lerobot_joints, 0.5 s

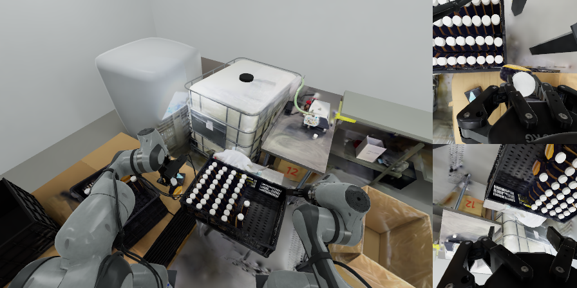R joints -3 -64 -7 -161 -2 126 -5, 349 -358 498, 50 2 -87, 1 100 2, 87. L joints 4 -20 -6 -134 -13 108 -58, 415 244 418, -9 -18 -98, -89 46 0, 36. Camera -44 22 1228, 68 1 -73, 4 -100 3
{"right_j1.pos": -3.3, "right_j2.pos": -64.1, "right_j3.pos": -7.4, "right_j4.pos": -161.1, "right_j5.pos": -2.1, "right_j6.pos": 126.3, "right_j7.pos": -5.5, "right_grip.pos": 99, "left_j1.pos": 3.7, "left_j2.pos": -20.4, "left_j3.pos": -5.7, "left_j4.pos": -133.8, "left_j5.pos": -13.4, "left_j6.pos": 107.7, "left_j7.pos": -58.4, "left_grip.pos": 41}

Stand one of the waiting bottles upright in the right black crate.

{"right_j1.pos": -3.3, "right_j2.pos": -64.1, "right_j3.pos": -7.4, "right_j4.pos": -161.1, "right_j5.pos": -2.1, "right_j6.pos": 126.3, "right_j7.pos": -5.5, "right_grip.pos": 99, "left_j1.pos": 0.1, "left_j2.pos": -14.8, "left_j3.pos": -10.9, "left_j4.pos": -130.4, "left_j5.pos": -15.6, "left_j6.pos": 111.2, "left_j7.pos": -64.2, "left_grip.pos": 0}
